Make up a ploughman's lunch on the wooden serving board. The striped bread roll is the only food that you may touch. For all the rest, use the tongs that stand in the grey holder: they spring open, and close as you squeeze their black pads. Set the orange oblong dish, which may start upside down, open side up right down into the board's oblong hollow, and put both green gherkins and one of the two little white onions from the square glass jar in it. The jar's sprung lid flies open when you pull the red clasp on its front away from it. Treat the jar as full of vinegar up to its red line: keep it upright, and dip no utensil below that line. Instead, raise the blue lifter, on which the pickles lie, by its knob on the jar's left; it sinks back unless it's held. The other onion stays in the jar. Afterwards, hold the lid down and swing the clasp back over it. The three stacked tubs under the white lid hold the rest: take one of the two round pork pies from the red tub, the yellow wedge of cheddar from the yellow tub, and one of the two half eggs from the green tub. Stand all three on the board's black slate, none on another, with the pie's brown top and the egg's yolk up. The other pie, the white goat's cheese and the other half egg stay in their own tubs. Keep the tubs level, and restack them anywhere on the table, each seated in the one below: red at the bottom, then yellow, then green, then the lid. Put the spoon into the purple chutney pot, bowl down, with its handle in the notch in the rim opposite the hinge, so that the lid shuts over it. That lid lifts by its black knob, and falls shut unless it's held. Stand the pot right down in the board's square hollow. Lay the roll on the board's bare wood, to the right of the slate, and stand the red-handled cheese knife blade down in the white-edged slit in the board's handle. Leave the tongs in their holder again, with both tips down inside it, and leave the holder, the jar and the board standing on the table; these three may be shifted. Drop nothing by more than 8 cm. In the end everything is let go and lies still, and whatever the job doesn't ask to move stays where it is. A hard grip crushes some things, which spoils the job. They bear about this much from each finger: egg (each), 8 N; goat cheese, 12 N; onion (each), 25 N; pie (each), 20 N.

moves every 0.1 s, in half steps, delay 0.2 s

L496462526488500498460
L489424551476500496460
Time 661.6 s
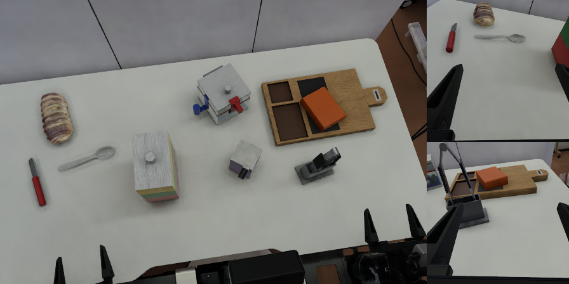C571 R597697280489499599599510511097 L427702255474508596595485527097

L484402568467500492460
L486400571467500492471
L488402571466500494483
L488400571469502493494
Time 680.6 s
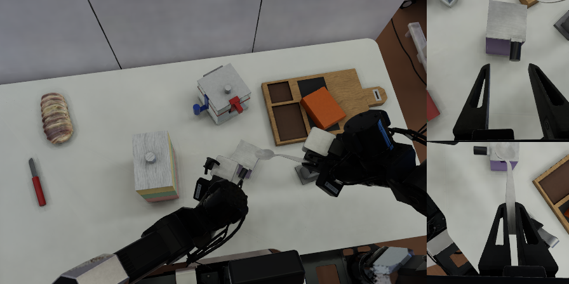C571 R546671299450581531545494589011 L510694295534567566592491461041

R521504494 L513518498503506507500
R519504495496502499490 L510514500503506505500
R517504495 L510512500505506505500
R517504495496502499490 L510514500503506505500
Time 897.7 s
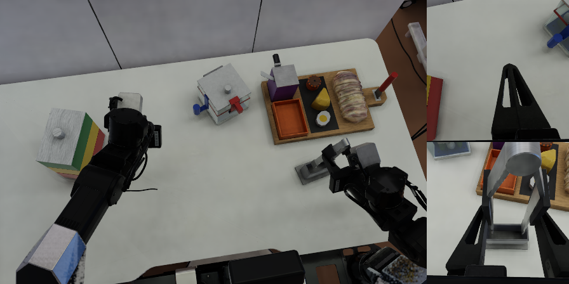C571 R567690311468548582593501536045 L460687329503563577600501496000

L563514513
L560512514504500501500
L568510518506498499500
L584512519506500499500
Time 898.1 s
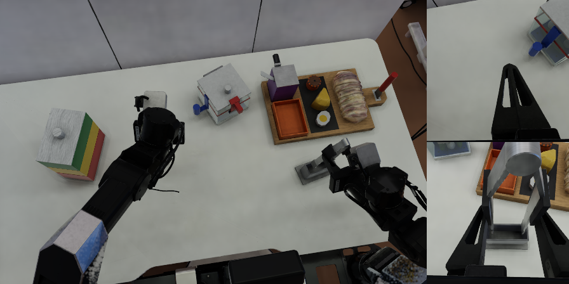C571 R567690311468548582593501536045 L472689333502561580600501497000

L563516513
L560514514502500498500
L568512518504498499500
L582514518506500499500
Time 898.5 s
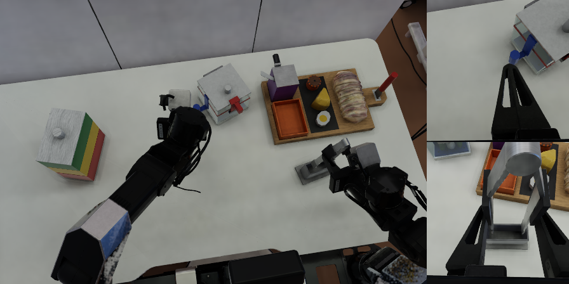C571 R567690311468548582593501536045 L483690336501558582600501499000

L565516511
L561516512502500500500
L566512515504498499500
L576512517506500499500
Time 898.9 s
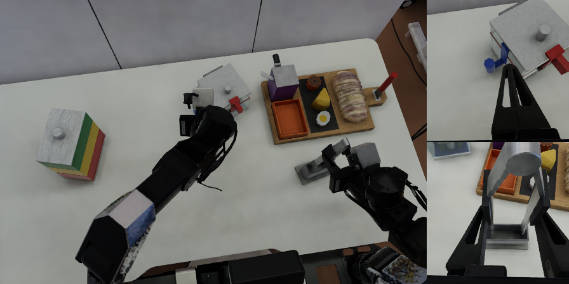C571 R567690311468548582593501536045 L495692339500555584600500500000

L563518511
L547520508502500500500
L537516506
L535518506502498498500
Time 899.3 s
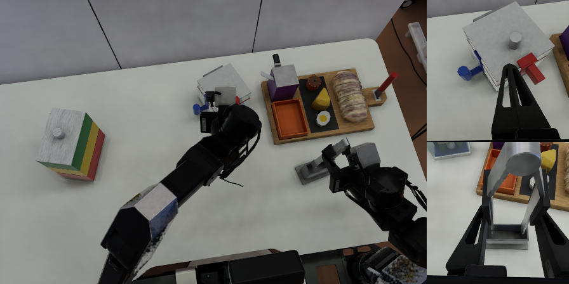C571 R567690311468548582593501536045 L506694343499552585600500501000

L532516503
L526516502
L520512501
L518510501502500500500
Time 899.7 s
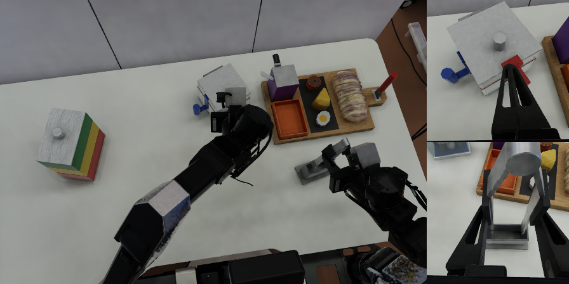C571 R567690311468548582593501536045 L511696344498551586600499502000

L518510501
L520512499
L518510501
L510506500
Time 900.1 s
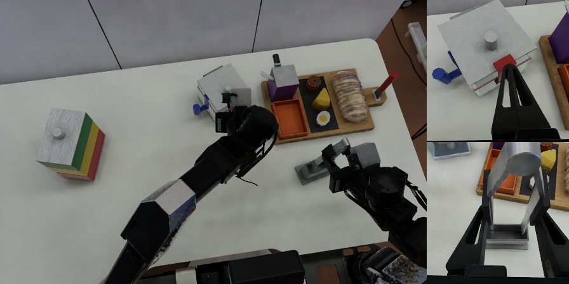C571 R567690311468548582593501536045 L514698345498550587600500502000

L507504497
L505502497
L505502497
L505502497
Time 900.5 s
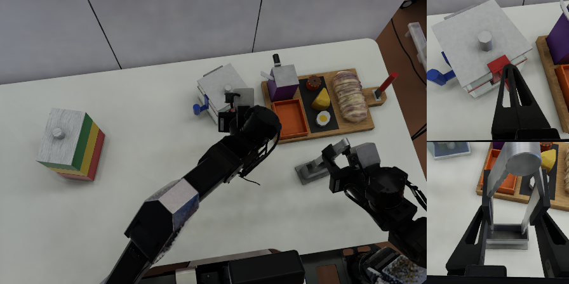C571 R567690311468548582593501536045 L515699345498550587600499502000

L505502497
L503502496
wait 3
L501514496
L501528492
L504532489
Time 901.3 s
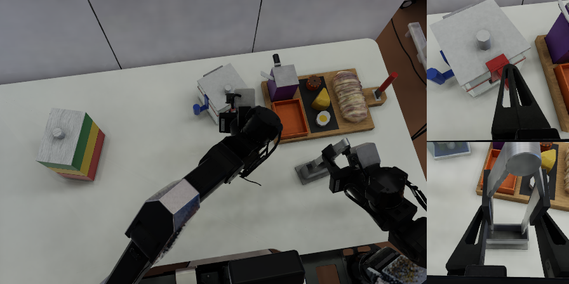C571 R567690311468548582593501536045 L516699345498550587600499502000

L504526489
L506518487
L509518483
L509520483
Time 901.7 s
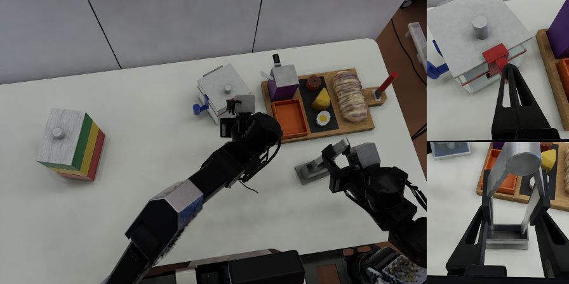C571 R567690311468548582593501536045 L517703344498549587600499503000

L506518487
L504518489
L504518489
L506520487
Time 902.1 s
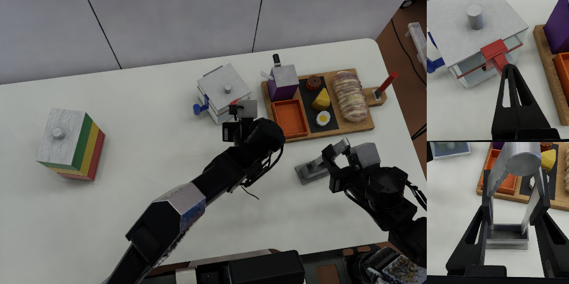C571 R567690311468548582593501536045 L518704341498548588600498503000

L504520489
L501516494
L499514496
L498512498
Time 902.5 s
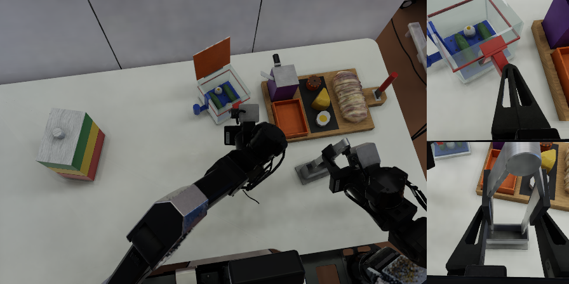C571 R567690311468548582593501536045 L519706340499548587600498503000

L498512498
L498512500
L498510500
L498510500
L498510498
L498510498
L498508500
hold
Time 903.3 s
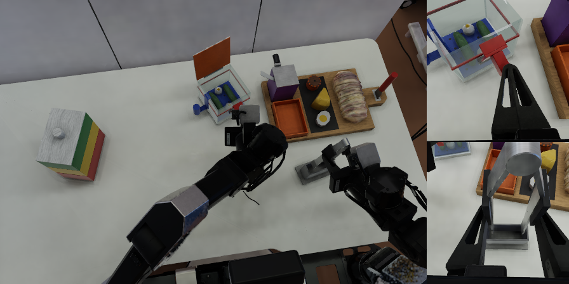C571 R567690311468548582593501536045 L519706339499549587600499502000

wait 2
L499476484502504500500
L500452464506510499500
L472454473511520498540
L449458491518526491540
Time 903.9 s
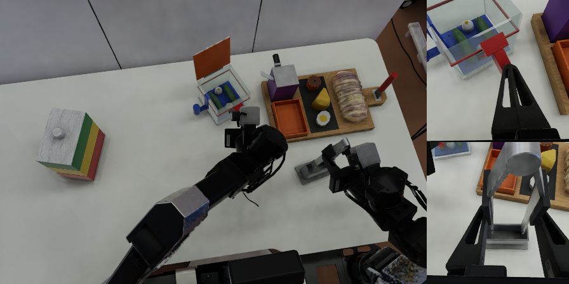C571 R567690311468548582593501536045 L519708337499550586600501501000

L433472503516520491534
L421486509513516494513
L426484508515520494500
L420484506517520493500
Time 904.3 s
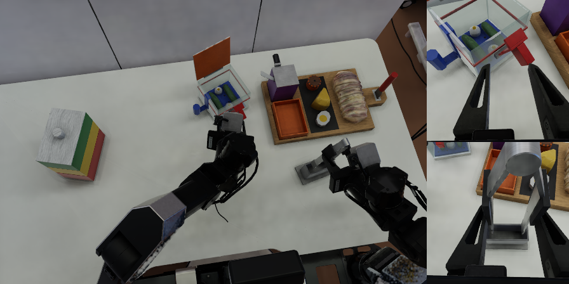C571 R567690311468548582593501536045 L511705335515545588599499483042

L417488508517520493500
L424498507515520494500
L432504509515516494500
L450496506513510496500
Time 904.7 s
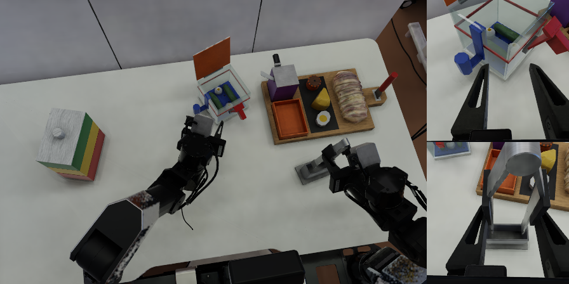C571 R567690311468548582593501536045 L498708336532538587594499466043

L466498510511506496500
L480502513511508498500
L483506515509506497500
L483506513509504497500
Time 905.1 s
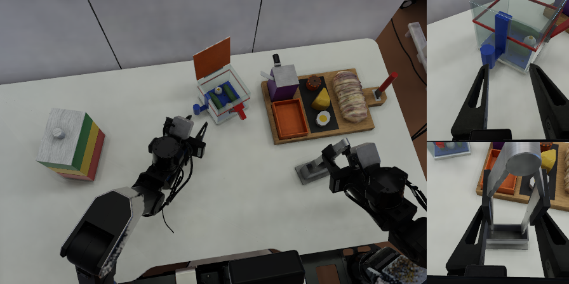C571 R567690311468548582593501536045 L489710338540532586591499458043

L488498510509504497500
L490494509508504499500
L492492509508504499500
L492490511509504497500
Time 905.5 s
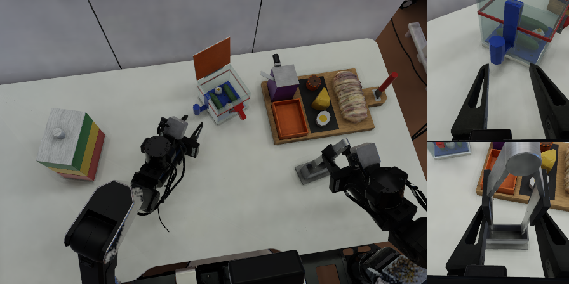C571 R567690311468548582593501536045 L487715339543531585589499455043

L490492510509504497500
L492490509508502499500
L497486506506500499500
L501480504506500499500
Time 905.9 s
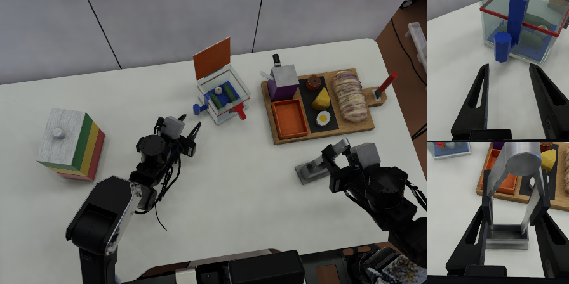C571 R567690311468548582593501536045 L485717340546529584588499452043

L502478502506500499500
L502478502506500499500
L501476504508500499500
L502482502506500499500
L502486502
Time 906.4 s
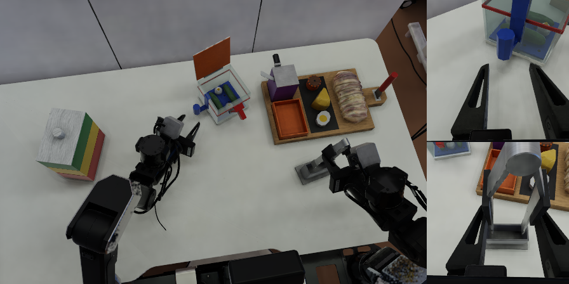C571 R567690311468548582593501536045 L485717341546529584588499452043

L502490500
L502494500
hold
hold
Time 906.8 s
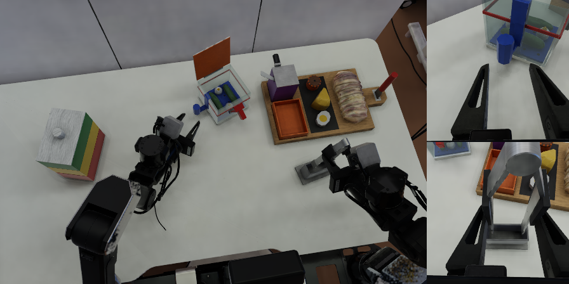C571 R567690311468548582593501536045 L485716341546528584588500452043

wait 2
R479494519500498500492 L506504515
R457486539502496500492 L511508532
R454488541502494500494 L511512532
R452496543 L513526529
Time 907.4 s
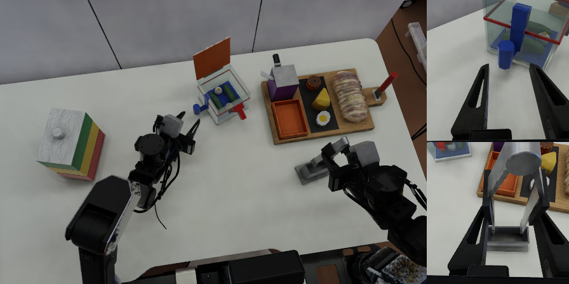C571 R566689313468547582593501536042 L485714343546526585588500452043

R447496546498496498500 L515526529
R452494541500494500500 L514524525
R450498542 L512520514
R447494546500494498507 L509514506
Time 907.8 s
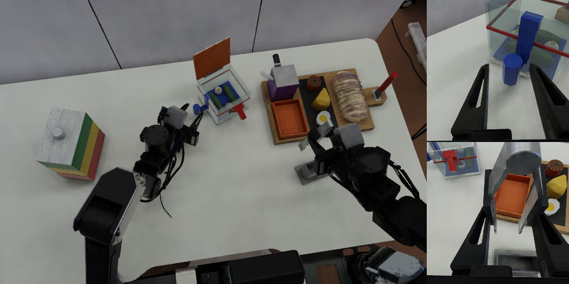C571 R557685321465545582592501538040 L487716349546526585588500453043

R450494540 L506510503
R452498543500496498500 L504510501498500502464
R445494547500494500500 L504510501498500502464
R452496541 L504510499498502500477
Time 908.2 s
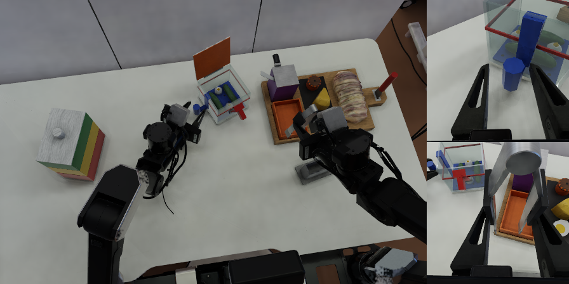C571 R549683328463544582591501541040 L488717350546526585588501453037

R452498541500496498500 L502510500498500500489
R446496545500494498500 L500510500498500502489
R450494540 L500510500498500502489
R450500542498494498500 L500508500
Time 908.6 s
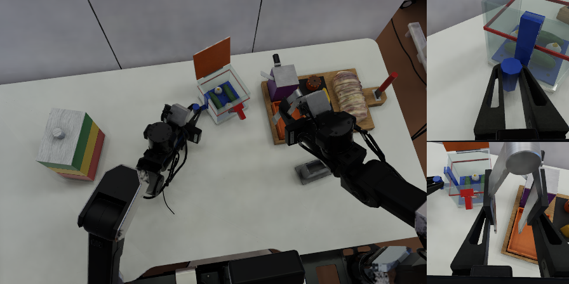C571 R540680336461542582590501543040 L488717350546526585588500453019

R446500545500494498500 L500508498
R452498541 L500508498
R450506542500494500500 L500486498
R443504547500494500500 L500464500
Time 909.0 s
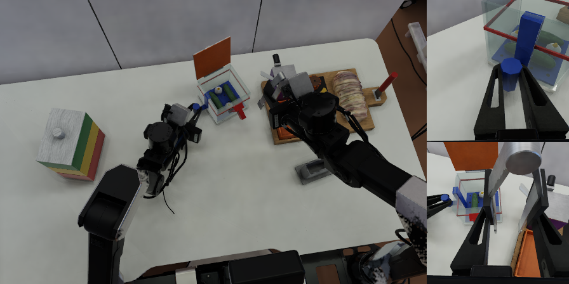C571 R532677344458540582589501545040 L488717350546526585588500453019

R452502543 L500460498
R453514539498496498500 L500444498
R455518537498494498500 L500434498505502497490
R455514537500494498500 L502430500507502497490
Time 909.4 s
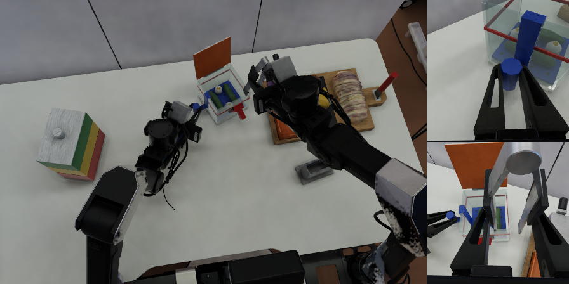C571 R523675352456539581588501547040 L488716350545530584588500453019

R469516525 L502442500509500497490
R474518520 L500448500507500497490
R477518516500496500500 L502450500507500497490
R479514515 L502446500509500495490
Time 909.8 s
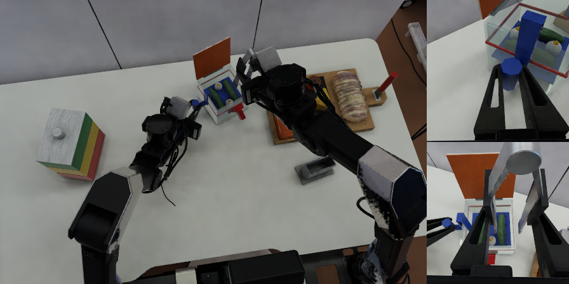C571 R517677357455539580587501549040 L488711350545531584588500453019

R483512513 L502450500509500495490
R486510512 L502452500507500497490
R486510510 L502450500507500497490
R486510510 L502450500509502495490
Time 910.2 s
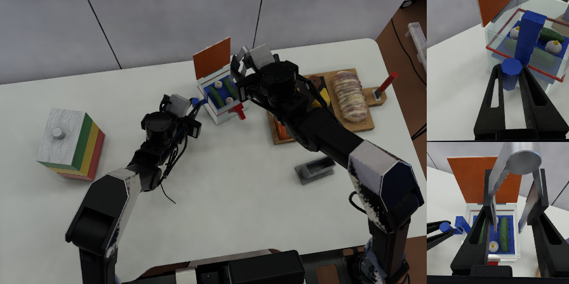C571 R514678360453539580587501550040 L488708350545531584588500453019

R486510510500498498500 L500454500509502495490
R489508506 L500458500509500495490
R494506501 L500460500509500495490
R496502499 L500462500509500497490
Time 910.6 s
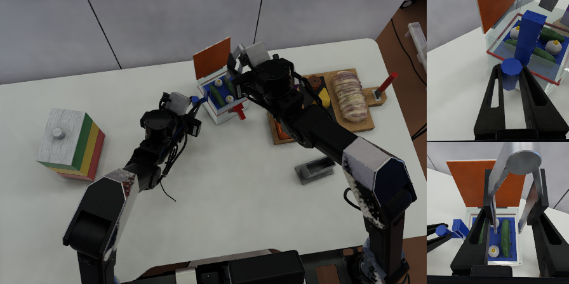C571 R512679362453538580586501550040 L488706350545532584588500453019

L500462500509500497490
L500464500509500495490
L500472500507500497490
L500482500
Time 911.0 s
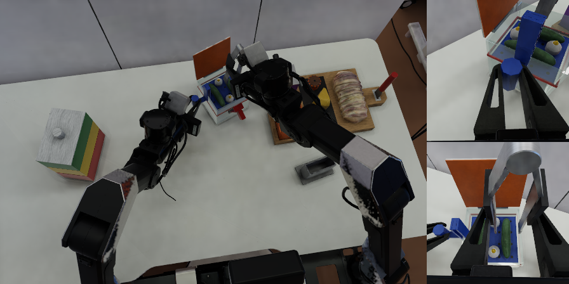C571 R512680362453539579586500551040 L488704350545530584588500453019

L502492500
L500496500
hold
hold
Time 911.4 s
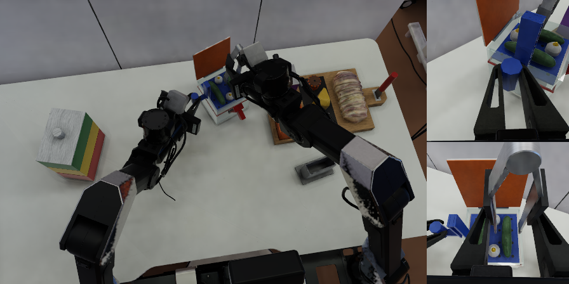C571 R511680362453539579586500551040 L488701350545528585588500453019

R499518496
R499534494500502502500
R501548494
R501548496
R502534498
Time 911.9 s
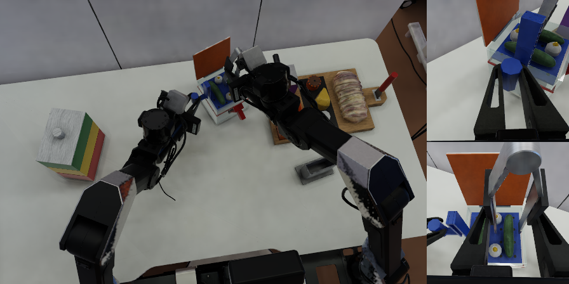C571 R511684362453538579586500551040 L488701350545528585588500453019

R502526498
R502514500498502500490
R504510501
R504508501498500500487
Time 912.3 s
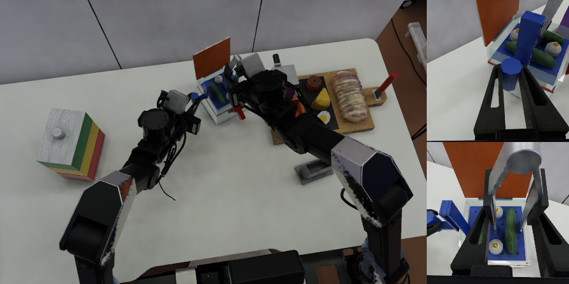C571 R511688361452538580586501551039 L488701350545528585588500453019

R502506500498500500490
R504508501498502500492
R502506500498502500492
R502506500498500500492
